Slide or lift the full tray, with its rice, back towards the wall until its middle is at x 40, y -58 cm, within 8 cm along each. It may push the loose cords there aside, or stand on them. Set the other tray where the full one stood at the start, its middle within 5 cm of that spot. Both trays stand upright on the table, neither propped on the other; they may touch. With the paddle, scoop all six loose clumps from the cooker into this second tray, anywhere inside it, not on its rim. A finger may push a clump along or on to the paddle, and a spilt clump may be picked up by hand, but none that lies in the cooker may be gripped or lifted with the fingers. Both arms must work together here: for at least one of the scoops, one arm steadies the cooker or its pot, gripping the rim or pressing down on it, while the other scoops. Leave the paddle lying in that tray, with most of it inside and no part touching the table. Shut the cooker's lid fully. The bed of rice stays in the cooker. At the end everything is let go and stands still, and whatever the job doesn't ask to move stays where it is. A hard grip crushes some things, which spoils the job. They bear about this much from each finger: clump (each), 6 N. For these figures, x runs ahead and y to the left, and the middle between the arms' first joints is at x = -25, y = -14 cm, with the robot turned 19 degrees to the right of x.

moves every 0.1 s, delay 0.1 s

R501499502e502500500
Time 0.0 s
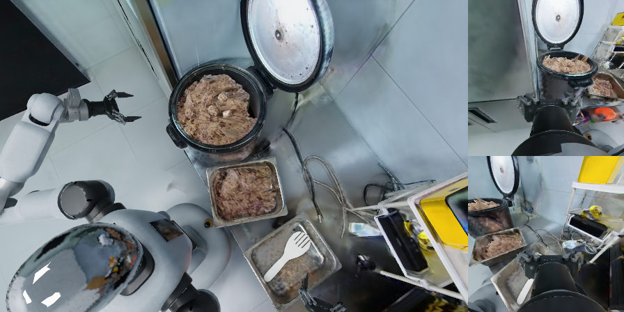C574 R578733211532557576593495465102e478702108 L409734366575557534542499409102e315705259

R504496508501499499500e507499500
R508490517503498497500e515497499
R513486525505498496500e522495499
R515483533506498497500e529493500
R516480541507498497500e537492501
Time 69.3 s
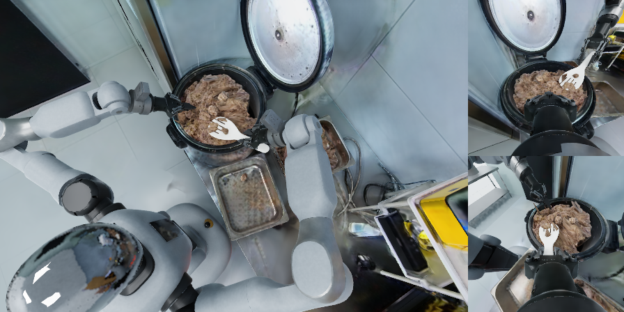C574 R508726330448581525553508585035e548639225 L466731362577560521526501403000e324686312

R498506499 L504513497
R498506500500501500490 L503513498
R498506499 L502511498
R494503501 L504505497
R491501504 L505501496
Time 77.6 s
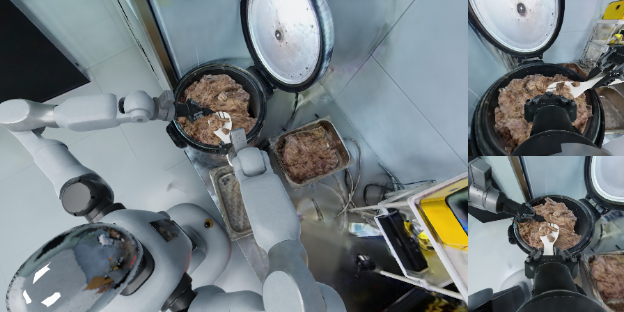C574 R495730329476582552595508530035e534620215 L485735359577559523527501404000e336686329

R500498502e505504497 L500490497
R501498501e505503497 L500486499
R501499499 L500486502
R500497496501500500490 L497487507
R500494494502499500490 L495488510
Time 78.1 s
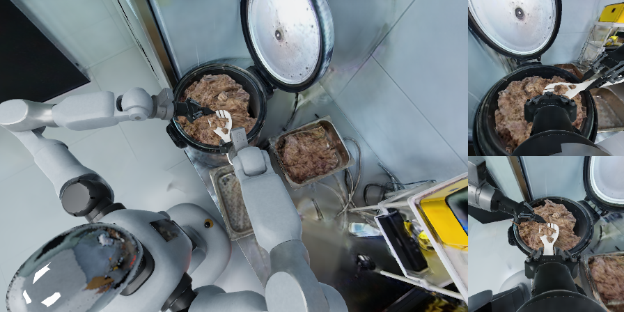C574 R495728330476581553595508530035e535621215 L485731358577560520525500403000e336686328

R500493492502499500490 L493488513
R499495493502499501490 L495490511
R498496493500498500490 L493494511
R497497493499498500490 L491497512
R498495495499497499490 L489497514
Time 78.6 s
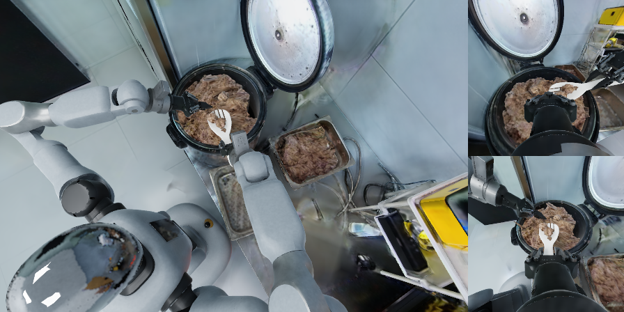C574 R495725328475579556594507532035e536620210 L482727362577560520525500403000e335686327

R497494495499497500490 L490497514
R497494497499497500490 L490498514
R497495497498497499490e491492500 L490500512
R497495498498498499490e488491502 L491500511
R498497498498498498490 L492501510
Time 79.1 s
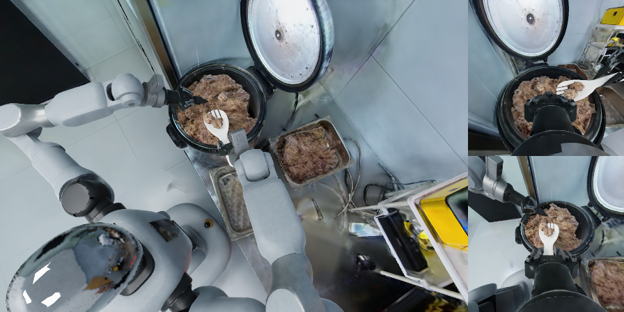C574 R493721327472580553593508537035e535619209 L477727368577560521525501403000e332687324

R499499497498498499490 L493501509
R498498497498498499490 L493501508
R498498498 L494501506
R497498498498498499490 L494501506
R497499498498497499490e489493504 L495501506
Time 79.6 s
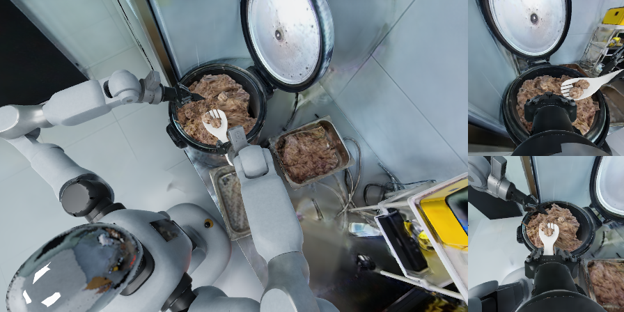C574 R493720327472581551592507539035e532617210 L475728371577560521525501403000e331687323

R498499499498498499490e488492504 L495501506
R500500498498499498490 L495502506
R499500498498499499490 L495502505
R498500498498498499490 L495501505
R498499498 L496501505
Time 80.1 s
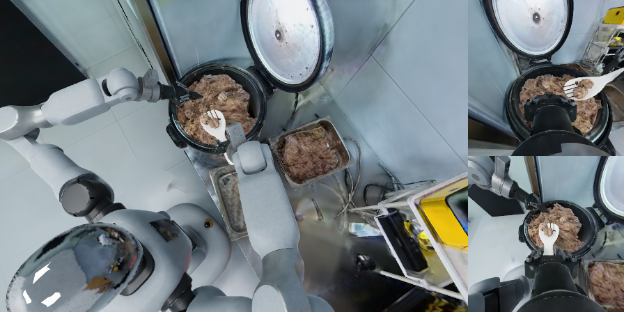C574 R491719327471583548590507542035e529615211 L473728373577560521525501403000e330687322

R498499498498499499490 L496501505
R498500498498498499490e492496504 L495501505
R498499499 L495501505
R500500498498499499490 L495501505
R499500498497499499490 L496501504
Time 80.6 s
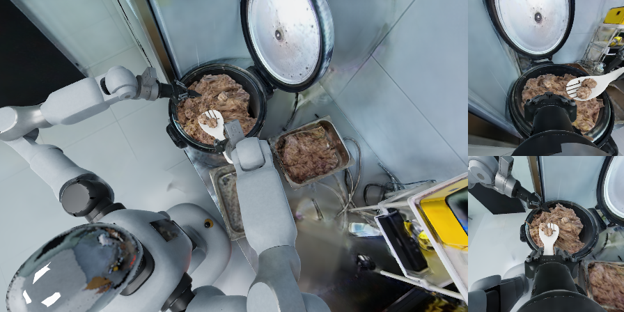C574 R490718327470584546589507545035e527613213 L471729375577560521525501403000e330687321

R499500499498498499490 L496501505
R498499499 L496501504
R499501498e495497502 L497501503
R499502497e495497502 L498501502
R501502497 L498500501
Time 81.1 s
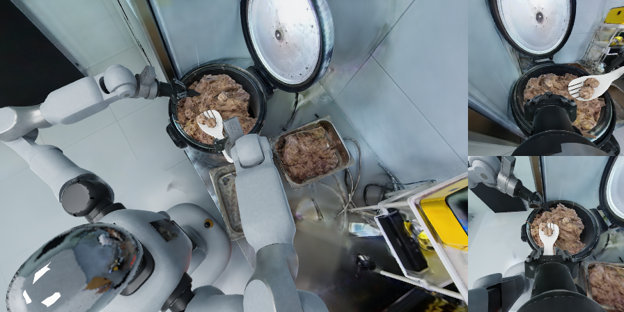C574 R490717327470585544588507546035e525613214 L470729376577560521526501403000e330687321

R500502497
R500502498
hold
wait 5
R504500503499498500490 L503500502
R509500507499496500490 L506500504
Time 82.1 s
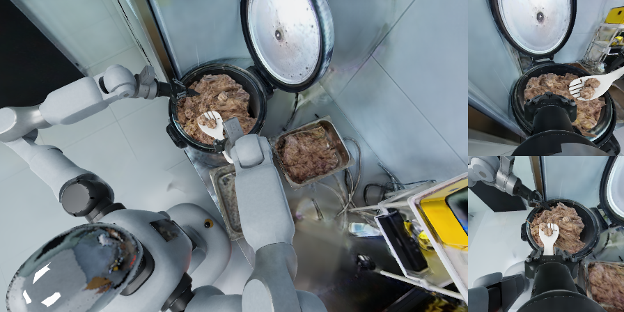C574 R490718326470585543588507547035e525613214 L470729376577560521526501403000e330687321

R514500511501496500490 L508500505
R514500511501496500490 L507501505
R513500511500496501490 L507501505
R509499509 L505501503
R509500508501498500490 L505502503
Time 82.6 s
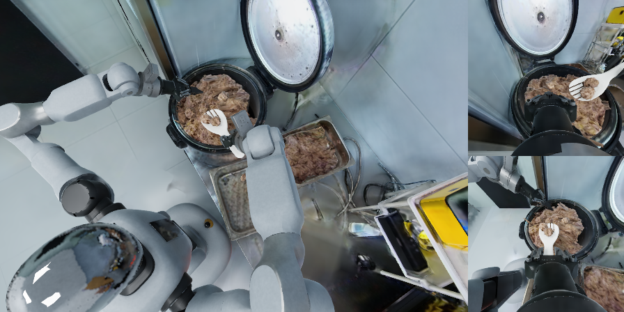C574 R496718331466585540584508554035e528616218 L473729378577560521526501403000e332687324

R511500508501496500490 L506502504
R514501510501496500490 L507502504
R514500511501497500490 L507501504
R513500511500496501490 L507501504
R509500508 L505501503
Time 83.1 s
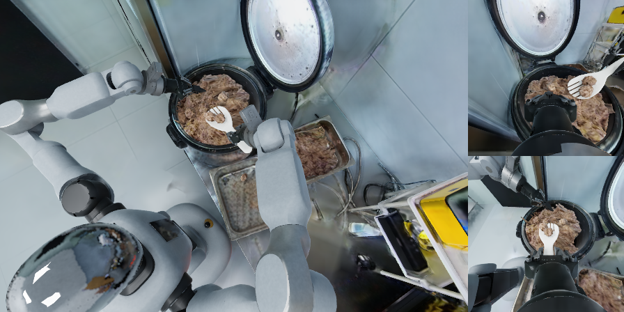C574 R500718334463585538580508560035e530619222 L475729380577560521526501403000e334686326

R510500509501498500490 L505502503
R510500509501496500490 L506502504
R513501510500496500490 L507502504
R514501511500496500490 L507502505
R514500512501496500490e511514509 L507502504
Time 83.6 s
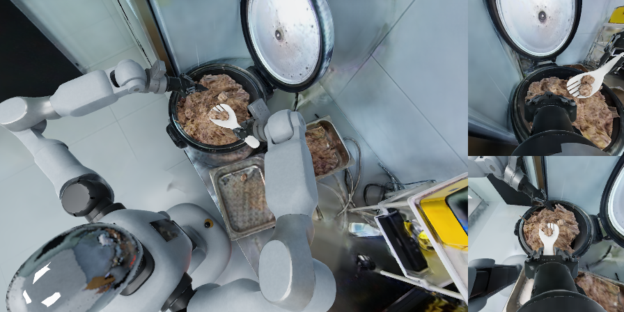C574 R505718337460585535575508565035e532622226 L478729382577560521526501403000e336686329

R510500508e512512504 L504502503
R507498508501498501490 L504502503
R509498509501496501490 L505503503
R513500511501496500490 L506503503
R514501511500496500490 L506503503
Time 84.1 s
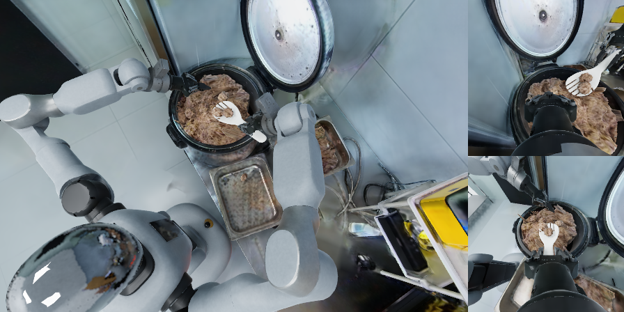C574 R510718341458584533571508570035e535628230 L480730383577560521526501403000e338685331

R514501511500496500490e510518511 L506503504
R510501508e512516504 L504502502
R507498508502498502490 L503503502
R510498509501496501490 L504504502
R514500511501496500490 L505505502
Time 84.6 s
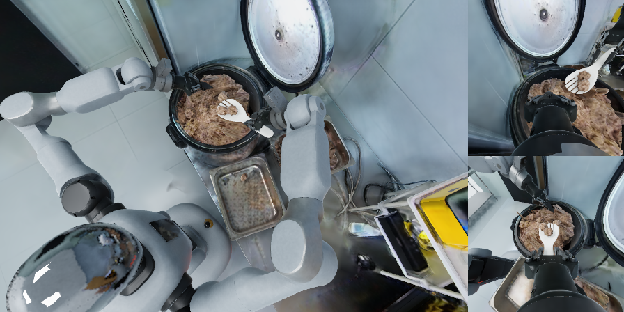C574 R515718344455584530566508575035e538634235 L482731385577560521526501403000e340685333

R513500512501496500490 L504504502
R514501511500496500490e507520512 L504504502
R510501508e509518506 L503503502
R507499509502498502490 L503505501
R510500509501497501490 L504506501
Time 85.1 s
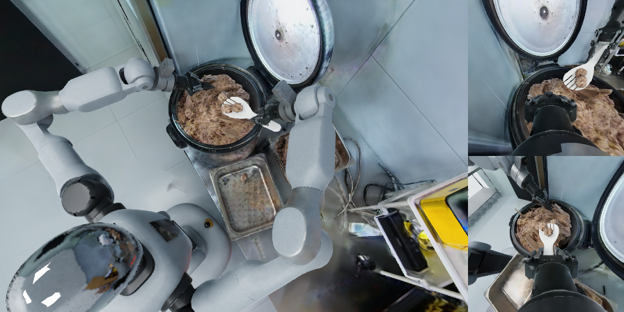C574 R520719348453584527560508580035e539642241 L483732385577560521526501403000e341685334

R513503511501497500490 L504507500
R512504511501496500490 L503506501
R512507509500497500490 L503508501
R509511509500498500490e502522512 L503510500
R506510507e504519507 L503510500
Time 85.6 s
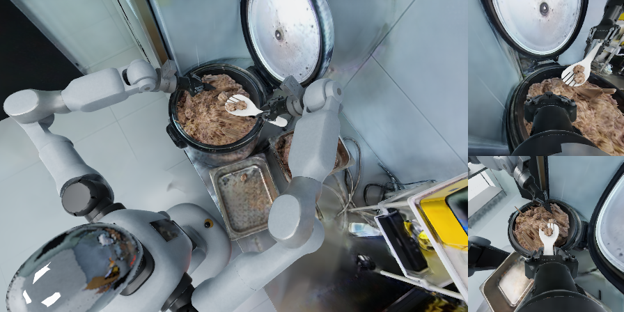C574 R525721352451584524554508584035e538649248 L485735386577560521526501403000e342685335

R500510505 L502509500
R499512503 L502508500
R498514502 L502508499
R499515501 L502508499
R499515501 L502509499
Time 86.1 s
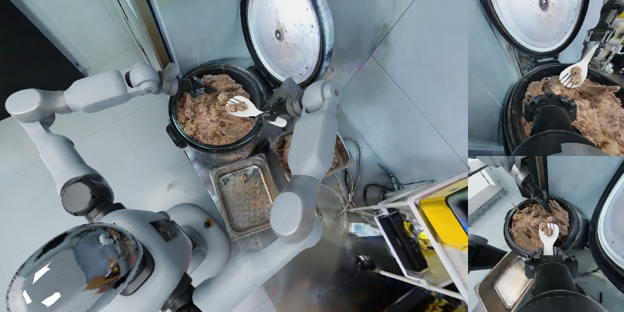C574 R525727354451584524554508584035e540654250 L485739386577560521526501403000e343685335

R499515501 L502508499
R497512503501500501490e507512499 L504505498
R495510504502500502490e508514498 L505502497
R491505506502500503490 L506501496
R491504506 L506501495
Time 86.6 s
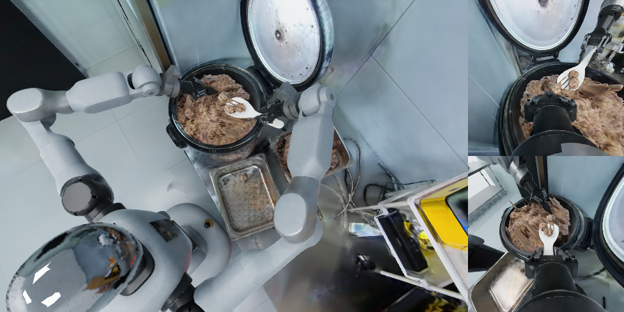C574 R523732355450583525554507584035e541658250 L487741385577560522526501403000e344685336

R489503507 L507501495
R489502507 L507502495
R493501504 L509502493
R497501502e503507500 L511501491
R499501502e504508499 L513501489e508493506
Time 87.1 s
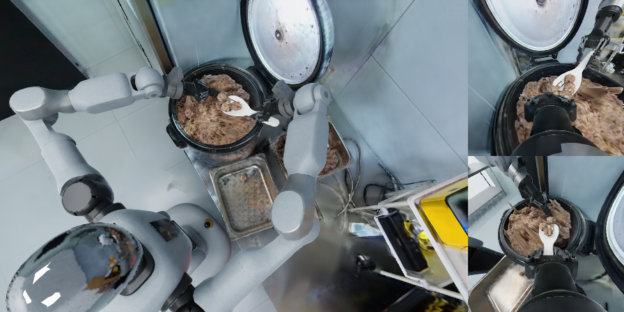C574 R519733358450583525553507584035e540659252 L490741383577560522527501404000e346685337

L513501490e509493506
L513500490
L513499490
R500500500 L507493494
L501488498
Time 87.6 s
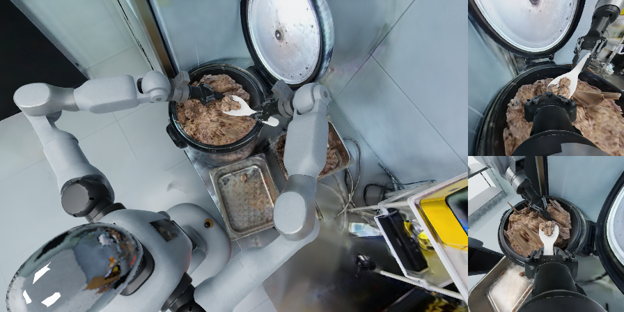C574 R519733358449582525553507584035e541661251 L495741379577560521526501404000e349683340

R501499500 L499483502
R501499500 L498485502
R502497499501500501490e505505497 L498485502
R502495499e506505496 L497485502
R501494498501500503490 L497484502
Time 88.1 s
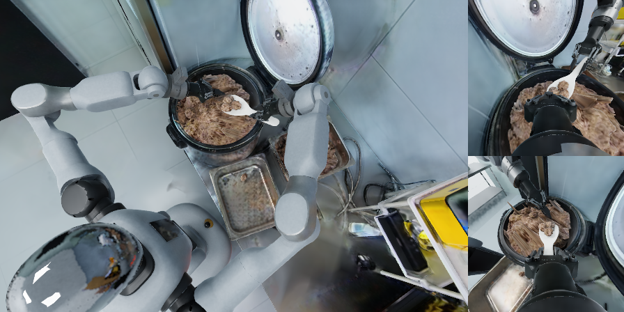C574 R520732358449582526553507584035e542662251 L494734380577560521526501403000e348683339

R500494499 L496485502
R502495499 L497488501
R501494499 L494491499
R502493499501500502490 L491492497
R502491499 L489491498
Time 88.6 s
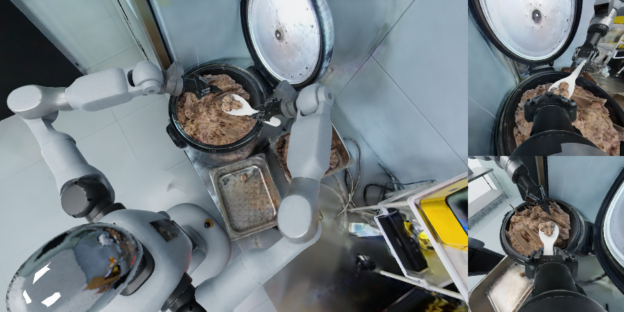C574 R520730357447580526553508584035e543662250 L491729380577560521526501403000e346683337

R503493499 L491492498
R502494499501500501490 L490495498
R502493499 L488498496
R502494498502500501490 L487499496
R501493498 L488500495
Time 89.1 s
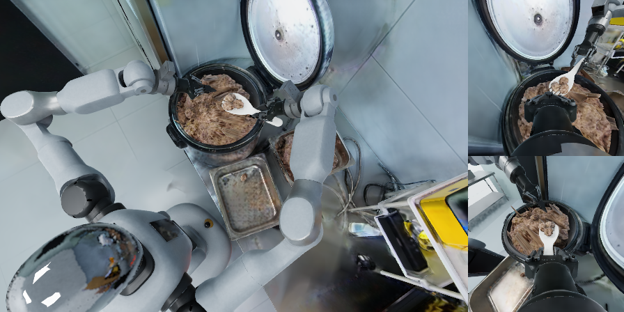C574 R521728357445579528553508584035e544662249 L485727379577560521526501403000e341685333

R502494499501500501490 L489500495
R501494499 L488500495
R502494499501500501490 L487499496
R503494498 L487500496
R502494498501499501490 L488500495
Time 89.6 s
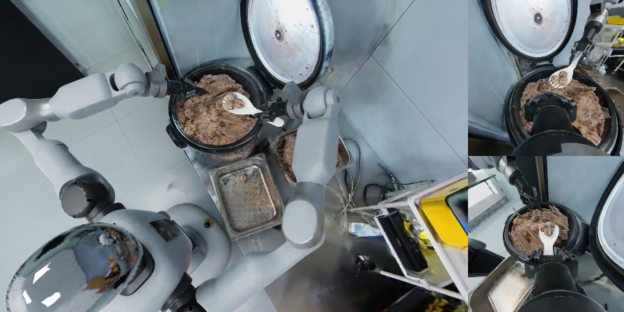C574 R523726356444578529553507584035e545662247 L478727377577560521526501403000e335687328

R501494498 L487500495
R501496499 L492499497
R502496499 L493500497
R503495498501500501490 L490500496
R504494498 L487500496
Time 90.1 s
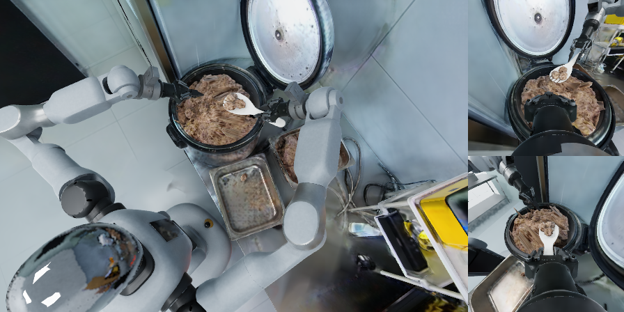C574 R523725355443577529553507585035e546662246 L472728375577560521526501403000e331689323

R504495498 L487500495
R502495498 L487501495
R502496499 L492502497
R503496498501500501490 L492502497
R503496498 L489501496
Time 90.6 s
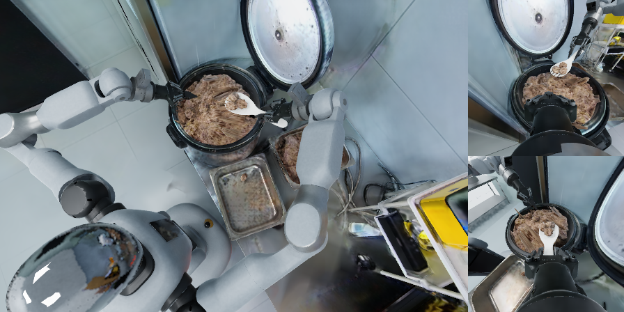C574 R525724354443577529553507585035e547661245 L467728373577560521526501403000e327690317

R504497497 L488501496
R502497497 L490501496
R503497497 L491502496e493490489
R502497498 L491501497e493488490
R502497498 L493501497
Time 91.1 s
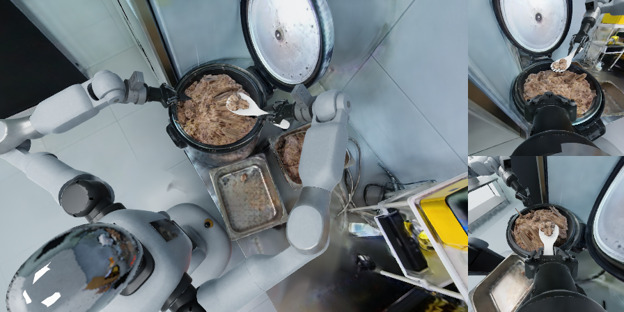C574 R527723353442576530553507584035e548661244 L461729371577560521526501403000e323690311

R502497498 L494501498
R503497499 L495501498
R502498498 L495500498
R502498499 L495500498
R502498498 L495500498
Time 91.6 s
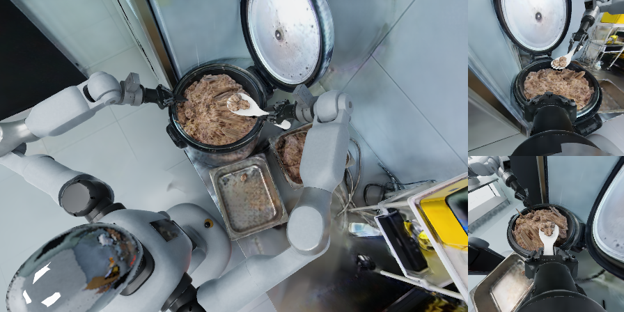C574 R527722352442576530553507585035e548661244 L458729370577560521526501403000e321689308

R502498498500500501490 L496500499e497494495
R503498498 L497500499e497494495
R502499499 L496501498
R502499499 L496500498
R502499499 L496500499
